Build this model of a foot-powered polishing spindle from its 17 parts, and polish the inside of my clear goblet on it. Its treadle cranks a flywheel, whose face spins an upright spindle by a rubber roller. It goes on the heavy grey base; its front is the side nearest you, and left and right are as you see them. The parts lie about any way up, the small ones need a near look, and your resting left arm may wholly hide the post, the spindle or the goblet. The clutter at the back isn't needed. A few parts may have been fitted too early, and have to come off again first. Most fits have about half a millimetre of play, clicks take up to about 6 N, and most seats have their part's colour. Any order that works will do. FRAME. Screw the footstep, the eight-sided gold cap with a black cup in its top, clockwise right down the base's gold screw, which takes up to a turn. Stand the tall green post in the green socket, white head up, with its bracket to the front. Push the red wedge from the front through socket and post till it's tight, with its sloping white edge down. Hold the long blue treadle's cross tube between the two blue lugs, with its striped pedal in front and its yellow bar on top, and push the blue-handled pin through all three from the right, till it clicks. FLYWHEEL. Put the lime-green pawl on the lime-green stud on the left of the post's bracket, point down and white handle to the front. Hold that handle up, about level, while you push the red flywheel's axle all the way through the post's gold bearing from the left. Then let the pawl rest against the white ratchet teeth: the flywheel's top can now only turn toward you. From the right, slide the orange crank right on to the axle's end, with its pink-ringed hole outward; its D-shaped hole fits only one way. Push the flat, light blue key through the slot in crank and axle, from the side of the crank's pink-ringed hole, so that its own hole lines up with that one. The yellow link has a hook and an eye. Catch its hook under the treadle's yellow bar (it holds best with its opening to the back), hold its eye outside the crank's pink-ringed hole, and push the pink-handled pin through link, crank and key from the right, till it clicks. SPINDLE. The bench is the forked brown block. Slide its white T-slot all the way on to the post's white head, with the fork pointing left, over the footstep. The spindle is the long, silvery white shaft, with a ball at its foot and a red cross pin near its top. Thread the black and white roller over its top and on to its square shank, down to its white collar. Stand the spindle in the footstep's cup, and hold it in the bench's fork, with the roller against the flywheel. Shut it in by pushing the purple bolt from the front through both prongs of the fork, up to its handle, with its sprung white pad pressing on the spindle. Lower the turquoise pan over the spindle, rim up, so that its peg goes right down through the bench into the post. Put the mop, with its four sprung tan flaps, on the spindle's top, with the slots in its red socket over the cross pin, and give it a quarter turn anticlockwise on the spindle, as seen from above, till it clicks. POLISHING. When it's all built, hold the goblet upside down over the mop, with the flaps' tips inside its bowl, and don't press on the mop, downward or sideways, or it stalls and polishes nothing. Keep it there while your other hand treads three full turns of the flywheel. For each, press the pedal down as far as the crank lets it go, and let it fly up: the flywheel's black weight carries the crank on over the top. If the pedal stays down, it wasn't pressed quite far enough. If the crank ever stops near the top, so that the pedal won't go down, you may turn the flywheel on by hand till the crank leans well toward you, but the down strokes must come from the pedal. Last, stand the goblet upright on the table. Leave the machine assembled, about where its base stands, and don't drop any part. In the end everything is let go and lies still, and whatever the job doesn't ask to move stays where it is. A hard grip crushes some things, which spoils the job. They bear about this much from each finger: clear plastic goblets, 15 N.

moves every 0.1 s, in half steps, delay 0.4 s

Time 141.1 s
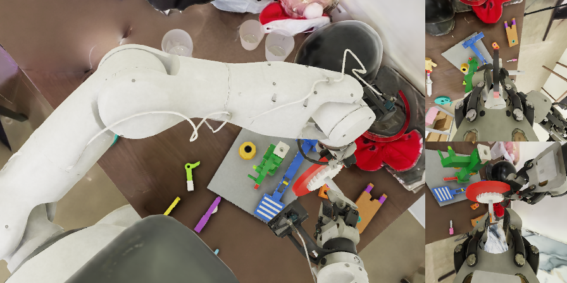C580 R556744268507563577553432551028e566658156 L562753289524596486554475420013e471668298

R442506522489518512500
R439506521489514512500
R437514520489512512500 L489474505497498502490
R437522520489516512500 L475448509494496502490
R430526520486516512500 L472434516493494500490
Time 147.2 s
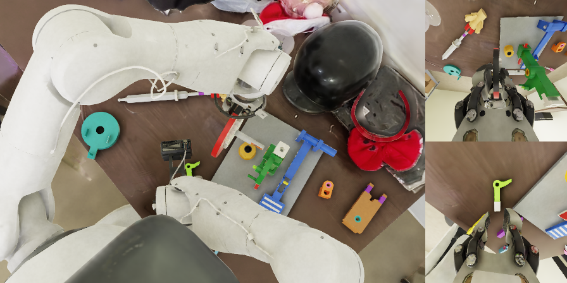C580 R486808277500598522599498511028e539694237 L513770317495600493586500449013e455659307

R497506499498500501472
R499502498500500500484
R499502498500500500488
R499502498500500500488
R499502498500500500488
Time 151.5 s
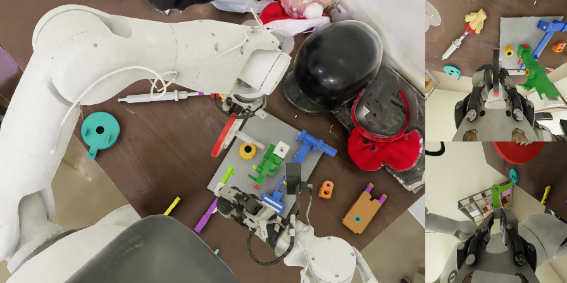C580 R503748270426535557512591460013e580701166 L513770317495600493586500449013e455659307

R512536514507498507490
R512536514506498506490
R509532511
R508526509502500503490
R506518508
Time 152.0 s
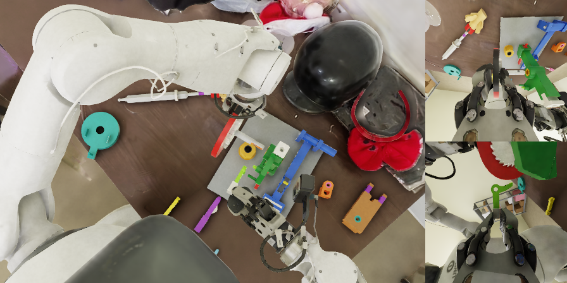C580 R509759273428516568493595469013e579711164 L513770317495600493586500449013e455659307

R504516507502500503490
R504514507
R506514506502498503490
R504512507
R504510507503500501490
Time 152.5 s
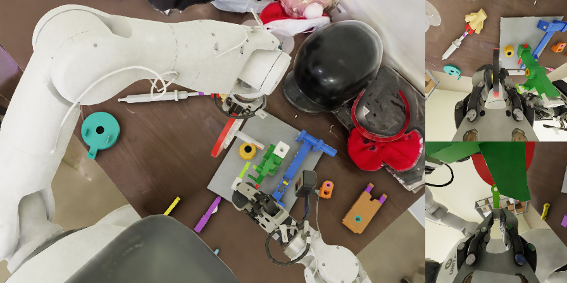C580 R512765275427512568490596473013e578715169 L513770317495600493586500449013e455659307

R502504503
hold
hold
hold
R500502500499504498490
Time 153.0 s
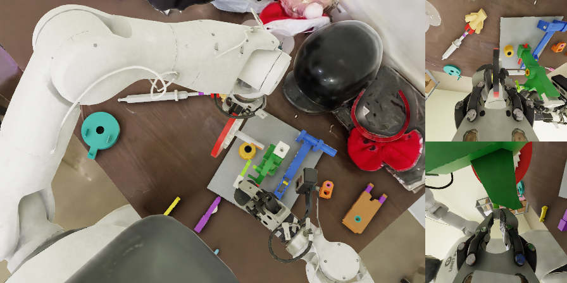C580 R513767276426509567489596475013e578717171 L513770317495600493586500449013e455659307

R504502499499508498490
hold
hold
R502502496
R507502496
R508502494
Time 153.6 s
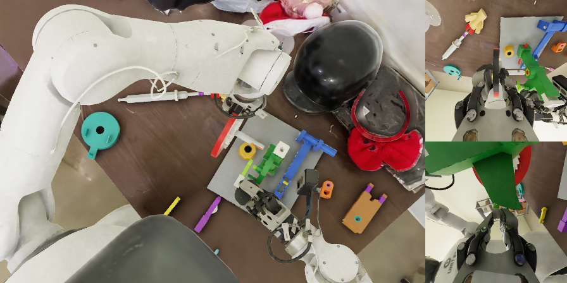C580 R513767277428509569489596475013e578717170 L513770317495600493586500449013e455659307

R511502495
R508502497
R504500499
hold
hold
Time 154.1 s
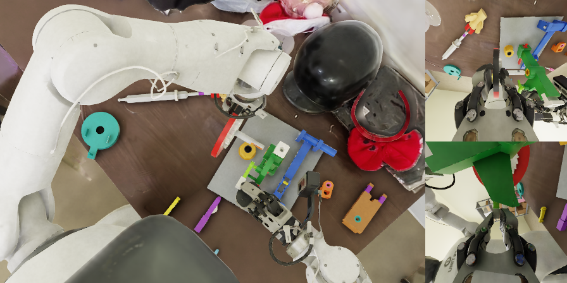C580 R514768275428509569489596475013e578717169 L513770317495600493586500449013e455659307

hold
hold
R506500498
R509500496500498500490
R508500497
R504500499
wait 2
